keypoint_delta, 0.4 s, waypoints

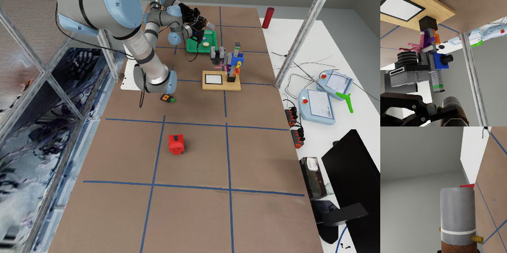R 100 673 1301, 61 10 79, -16 99 0, 37. L 74 669 1324, 78 14 -60, 62 -20 76, 30. Camera 1005, 1 82 57, 100 -1 0

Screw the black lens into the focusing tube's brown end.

R500500500493535501505463501 L500500501480498476520501527
